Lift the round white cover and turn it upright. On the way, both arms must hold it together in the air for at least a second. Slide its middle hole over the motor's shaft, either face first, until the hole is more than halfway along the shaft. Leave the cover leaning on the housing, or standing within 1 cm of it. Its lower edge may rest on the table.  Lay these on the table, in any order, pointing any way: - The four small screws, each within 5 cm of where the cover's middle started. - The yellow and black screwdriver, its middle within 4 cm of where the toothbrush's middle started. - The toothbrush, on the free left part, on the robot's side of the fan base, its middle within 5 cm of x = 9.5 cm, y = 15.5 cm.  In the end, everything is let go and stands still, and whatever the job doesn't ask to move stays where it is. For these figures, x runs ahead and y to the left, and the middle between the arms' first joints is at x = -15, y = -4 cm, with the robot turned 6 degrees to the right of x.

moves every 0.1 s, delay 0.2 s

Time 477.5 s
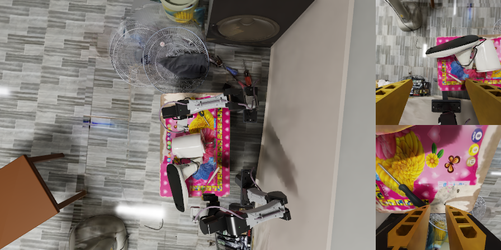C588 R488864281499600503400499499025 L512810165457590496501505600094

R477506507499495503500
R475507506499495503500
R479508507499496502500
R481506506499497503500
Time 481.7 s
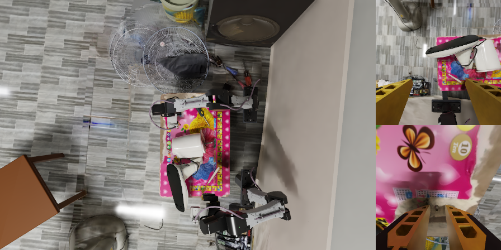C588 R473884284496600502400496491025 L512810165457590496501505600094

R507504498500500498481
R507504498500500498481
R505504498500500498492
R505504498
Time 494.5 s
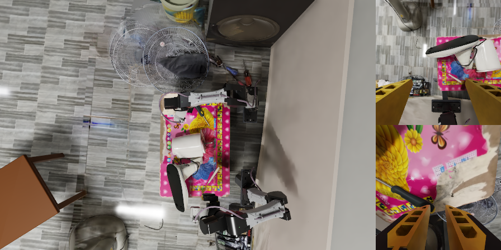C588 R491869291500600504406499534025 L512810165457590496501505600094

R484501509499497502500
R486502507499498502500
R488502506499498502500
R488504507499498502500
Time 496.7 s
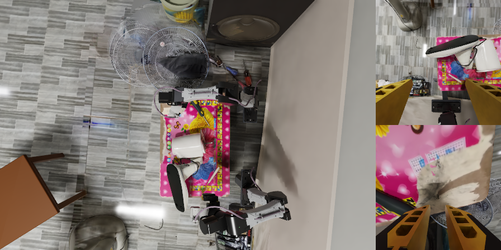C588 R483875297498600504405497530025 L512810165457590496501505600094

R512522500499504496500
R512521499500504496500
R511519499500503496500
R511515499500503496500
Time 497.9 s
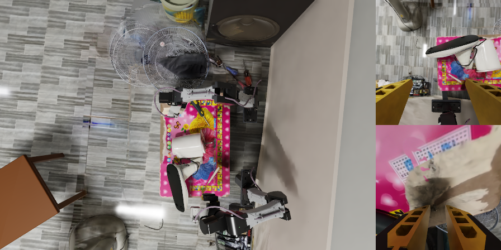C588 R482883298496600503406496533025 L512810165457590496501505600094

R509506499500502497500
R508504499500502498500
R507504499
R507504499
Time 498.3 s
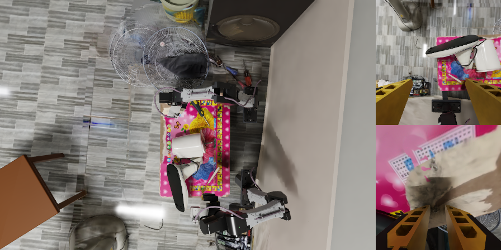C588 R483884298497600503406496533025 L512810165457590496501505600094

R507504499500501498481
R507504499500501498481
R506504500500500498492
R506504500
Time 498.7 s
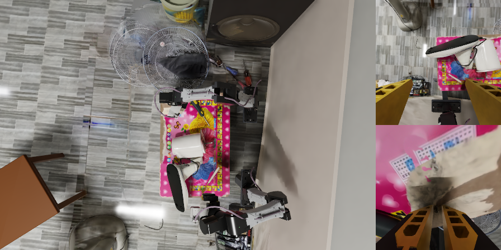C588 R483884298498600503406497534010 L512810165457590496501505600094

R505504500
R505504500
R505504500
R505503500
R505504500
R505503500
R505504500
R505504500
R505503500
R505504500
R505504500
R505504500
R505503500
R505503500
R505504500
R505496500
R505489500
R505489500
R503489500
R498489500
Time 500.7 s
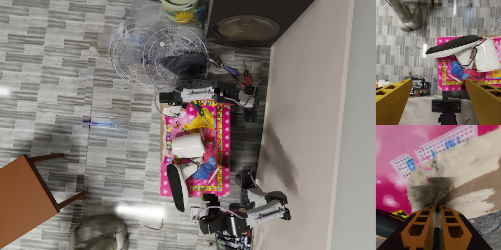C588 R484884298499600502406498534006 L512810165457590496501505600094

R498489500
R498489500
R498489500
R500478497
R502466495501501503500
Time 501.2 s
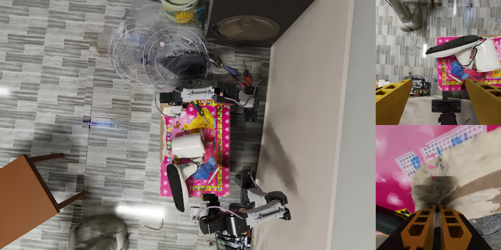C588 R485884298501600502406500534006 L512810165457590496501505600094

R510454485501502505500
R516447477501503507500
R523454470501502505500
R529467469500502503500
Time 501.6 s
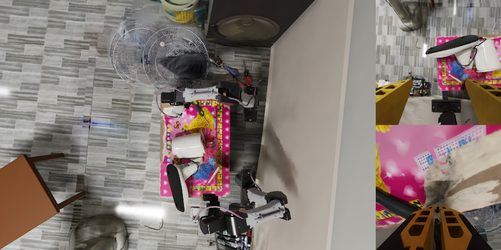C588 R489876296502600502407501536006 L512810165457590496501505600094

R529479473500503501500
R532483473500504500500
R531483472500504500500
R531482471500504501500
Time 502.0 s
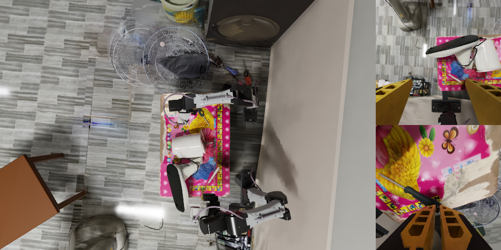C588 R498865286499600503407498536006 L512810165457590496501505600094

R531484471500505501500
R532486470500505501500
R532488471500505501500
R533490471500505501500
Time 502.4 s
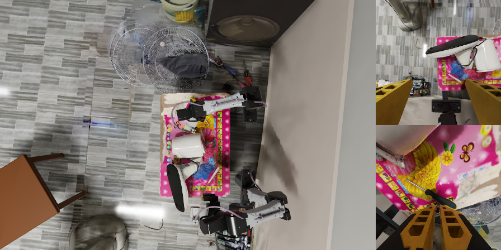C588 R508860277498600503408498538006 L512810165457590496501505600094

R533491471500506500500
R533492471500506500500
R532495471500506500500
R533497471500506500500
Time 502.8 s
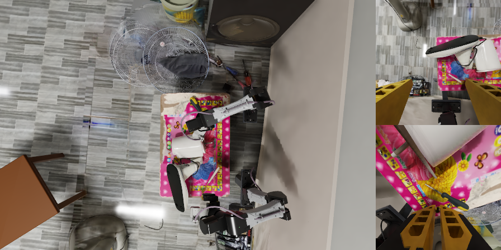C588 R519856267498600502408497540006 L512810165457590496501505600094

R533498471500506500500
R533502471500507500500
R532506471499507500500
R532508472500507500500
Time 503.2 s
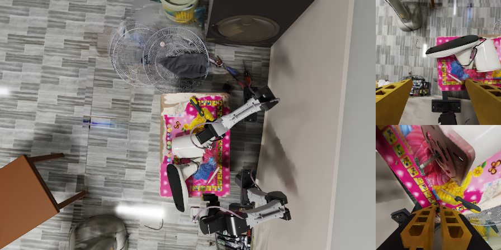C588 R529855256498600502409497541006 L512810165457590496501505600094

R527513471499507501500
R524517470499507501500
R523521472499507501500
R520528475500506500500
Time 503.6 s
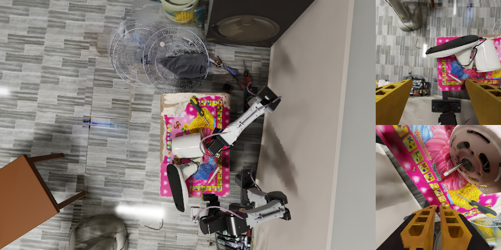C588 R540859246499600502410498544006 L512810165457590496501505600094

R518536479501506499500
R516538483503505498500
R512528491503504498500
R508525494502504498500
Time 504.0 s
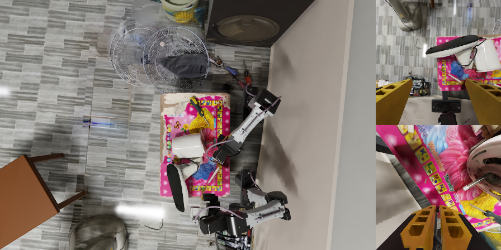C588 R545866237497600500412497547006 L512810165457590496501505600094

R504524496501503499500
R505526496
R507524498503501498500
R506518499
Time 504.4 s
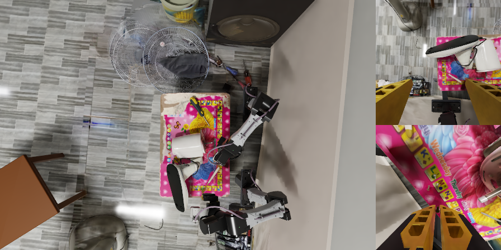C588 R547873235497600500414498550006 L512810165457590496501505600094

R505516500
R504515500
R504516500
R504516501
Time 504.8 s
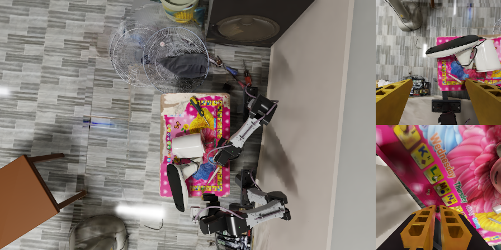C588 R547877234498600501414498551006 L512810165457590496501505600094

R504516501
R504515501
R504512501
R504510501
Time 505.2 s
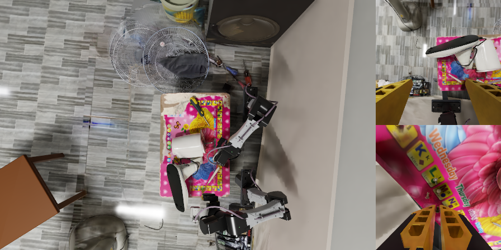C588 R547880234498600501414498551006 L512810165457590496501505600094

R503508500
R504508500
R504508500
R503507500
R503506501501499500510
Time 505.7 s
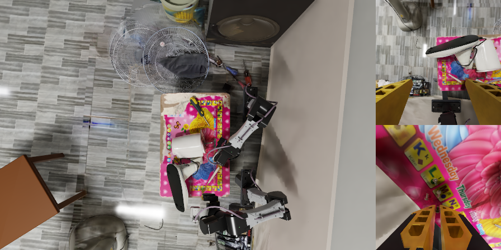C588 R548881234498600501414498551006 L512810165457590496501505600094

R502503501501499500510
R501501500500499500506
hold
hold
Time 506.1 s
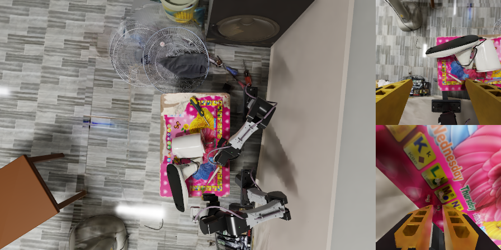C588 R549883234499600502414498551015 L512810165457590496501505600094

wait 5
R500498501
R500495501
R500485501
R500475502
R501461503
R499447500495500504500
R498445499493500505500
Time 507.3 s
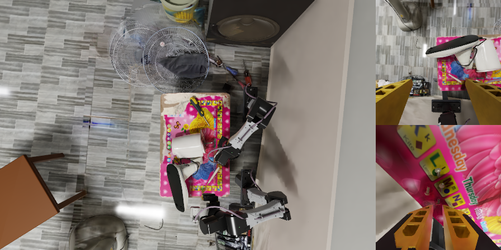C588 R551882237502600507414498550015 L512810165457590496501505600094

R498451499493500505500
R497467497494500504500
R496478495495500503500
R495485494496500503500
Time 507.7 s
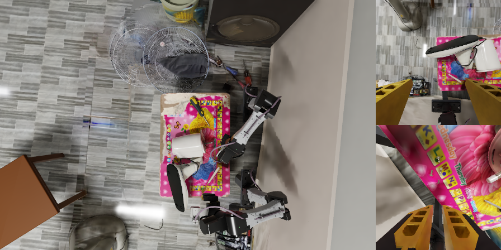C588 R552869240501600505414498550015 L512810165457590496501505600094

R495485494496500503500
R495486494496500503500
R495486494496500503500
R496488495496500503500
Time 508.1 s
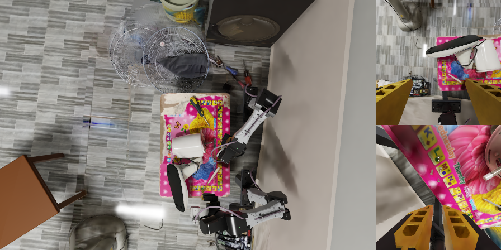C588 R552868240500600505414498550015 L512810165457590496501505600094

R497492497
R499496499
hold
hold
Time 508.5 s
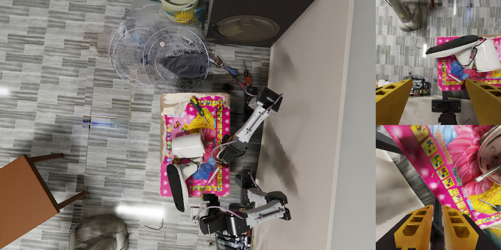C588 R551865239498600501414498550015 L512810165457590496501505600094

hold
hold
hold
hold
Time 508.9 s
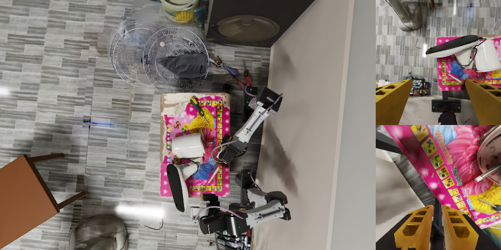C588 R551864239498600501414498550015 L512810165457590496501505600094

hold
hold
hold
hold
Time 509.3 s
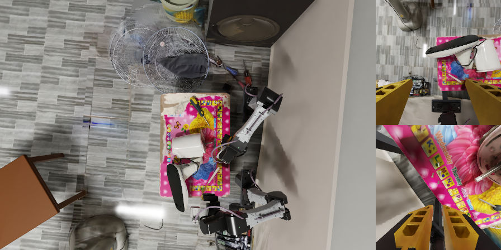C588 R551864239498600501414498550015 L512810165457590496501505600094

hold
hold
hold
hold
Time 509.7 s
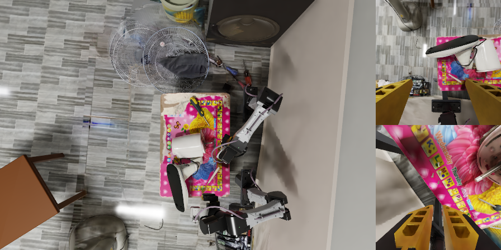C588 R551864239498600501414498550015 L512810165457590496501505600094

done
